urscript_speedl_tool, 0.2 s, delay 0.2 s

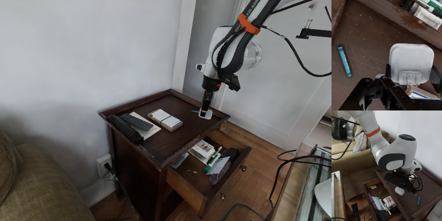R 205 364 622, -3 100 1, -30 0 -95, 60. Camera 451, 4 52 86, 100 -9 0

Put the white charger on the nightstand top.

speedl(in_tool([-0.004, -0.088, 0.071, -0.01, -0.01, -0.23]), a=5)
rq_move(198)
